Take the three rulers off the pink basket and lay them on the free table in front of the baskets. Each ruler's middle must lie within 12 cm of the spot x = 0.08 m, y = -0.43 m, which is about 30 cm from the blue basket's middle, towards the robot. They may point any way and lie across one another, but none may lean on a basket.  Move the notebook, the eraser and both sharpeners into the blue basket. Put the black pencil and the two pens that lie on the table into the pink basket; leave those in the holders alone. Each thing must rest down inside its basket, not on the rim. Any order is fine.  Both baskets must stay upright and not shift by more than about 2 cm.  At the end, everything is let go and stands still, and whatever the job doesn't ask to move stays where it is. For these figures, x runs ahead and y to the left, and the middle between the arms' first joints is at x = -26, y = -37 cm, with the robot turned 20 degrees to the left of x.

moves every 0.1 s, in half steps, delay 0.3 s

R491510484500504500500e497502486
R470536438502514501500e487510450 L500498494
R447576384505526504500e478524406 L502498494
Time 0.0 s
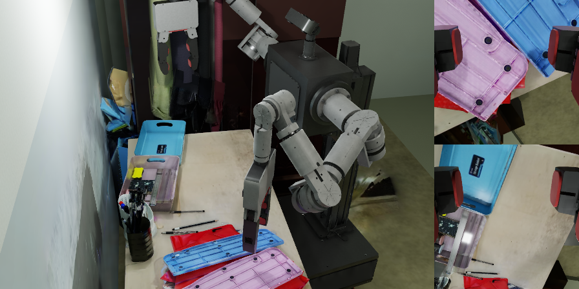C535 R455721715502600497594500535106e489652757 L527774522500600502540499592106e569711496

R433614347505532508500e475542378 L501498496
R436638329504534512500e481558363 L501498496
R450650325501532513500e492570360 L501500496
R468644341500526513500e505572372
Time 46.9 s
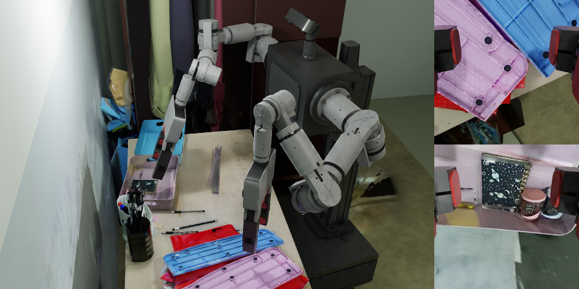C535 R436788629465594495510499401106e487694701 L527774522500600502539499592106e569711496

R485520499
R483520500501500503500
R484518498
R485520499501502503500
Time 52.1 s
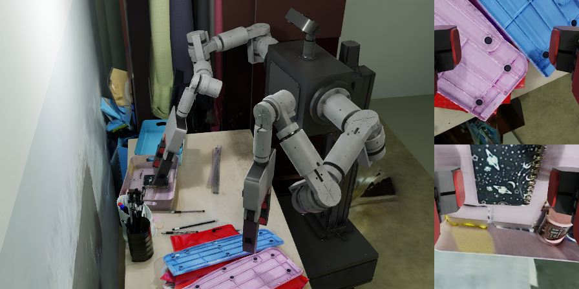C535 R433803639464593496512500401106e479708710 L527774522500600502539499592106e569711496

R486478491504494489500
R495488492500496494500
R500496494
hold
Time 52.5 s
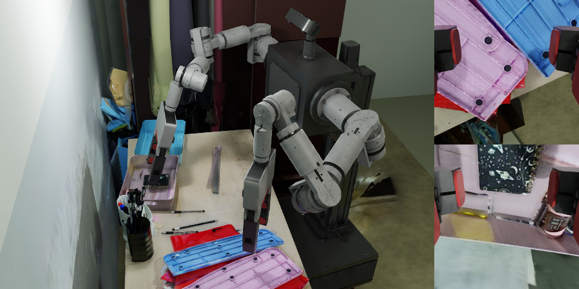C535 R429799638472596497516502401106e483703705 L527774522500600502539499592106e569711496

hold
hold
hold
R499510504500508500500
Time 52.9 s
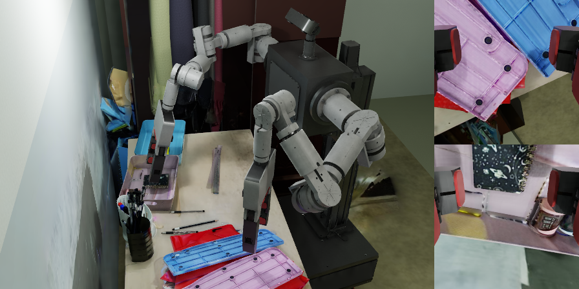C535 R430797636474596496519501402106e485701702 L527774522500600502539499592106e569711496

R499522508500516500500
R500526506500514500500
R501526503500510500500
R499526502500506500500
R500526500
R500528500
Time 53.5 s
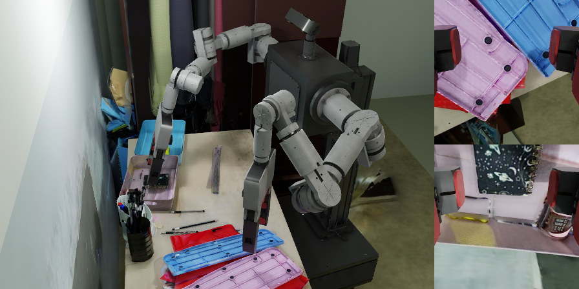C535 R429802638474596499508501400106e486703701 L527774522500600502539499592106e569711496

R500528500
R501520498
R503514499
R500508500500500500495
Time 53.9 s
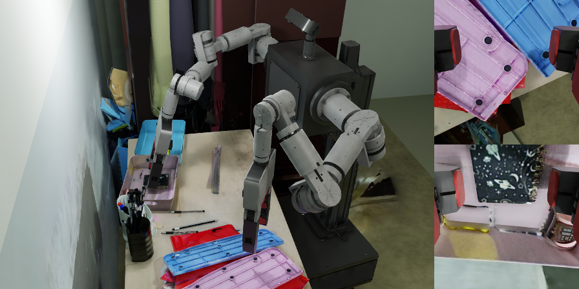C535 R429808638474596499507501400106e486706700 L527774522500600502539499592106e569711496

R500506500500500500495
R500506500500500500495
R500506500500500500495
R500506500500500500495
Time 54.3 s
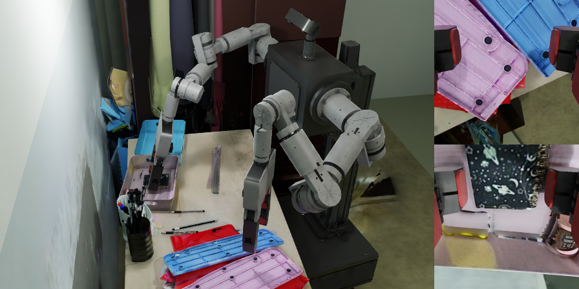C535 R429810638474596499507501400096e486707701 L527774522500600502539499592106e569711496

R500506500500502500495
R500504500500502500495
R500504500500500500495
R500502500500500500495
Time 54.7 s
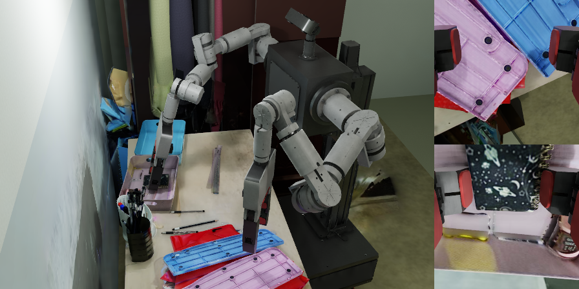C535 R429811638474596499507501400076e486708701 L527774522500600502539499592106e569711496

R500502500500500500495
R500500500500500500495
R500500500500500500495
R500488500500500500495
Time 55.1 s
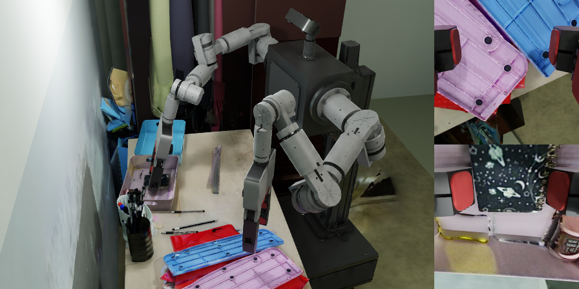C535 R429812638474596499507501400061e486708700 L527774522500600502539499592106e569711496

R500478500500500500509
R500474500e504494495
R500474500e504494495
R500472500
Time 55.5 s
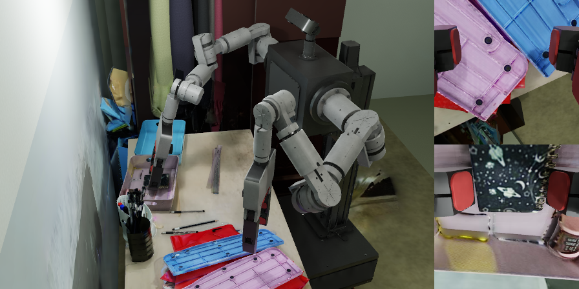C535 R429811638473596499507501400061e486708700 L527774522500600502539499592106e569711496

R499472502
R500474500
R500474500
R498474499
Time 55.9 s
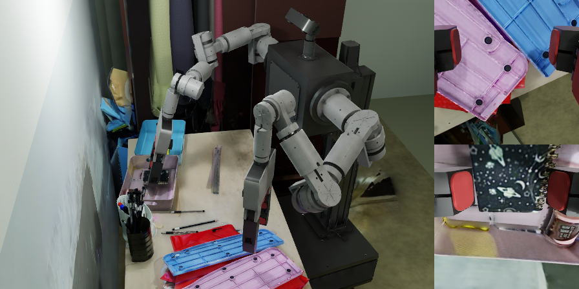C535 R429805638473596499506501400061e487706700 L527774522500600502539499592106e569711496

R501474498
R501472498
R500472500
R500474500
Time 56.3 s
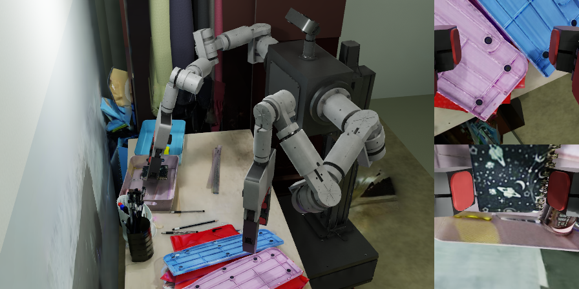C535 R429799638473596499506501400061e487702699 L527774522500600502539499592106e569711496

R500474500
R500472500
R501472498
R501474498
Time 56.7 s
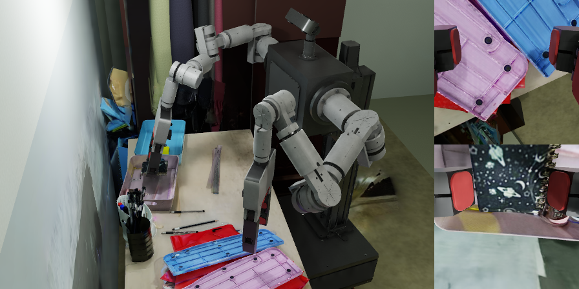C535 R429794638473596499506501400061e488699698 L527774522500600502539499592106e569711496

R501474498
R500474500
R500472500
R501484498
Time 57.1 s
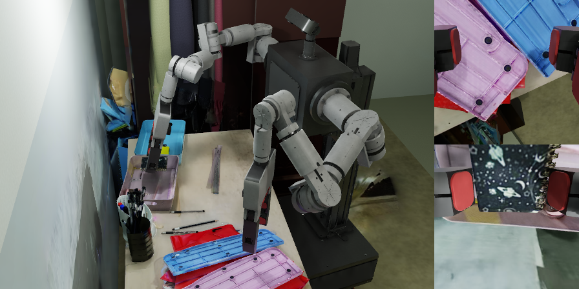C535 R429788638473596499506501400061e491695697 L527774522500600502539499592106e569711496

R501496498
hold
hold
hold
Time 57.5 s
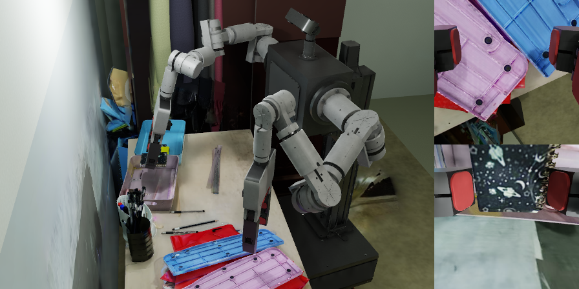C535 R429784638473596499506501400061e493691695 L527774522500600502539499592106e569711496

R493494495499500502500e503496499
R475474486497498507500e497488507
R455448472492496516500e483480522
R439430464488496521500e468472539
R435422469487496523500e474460541
R439418475489494524500e475452550
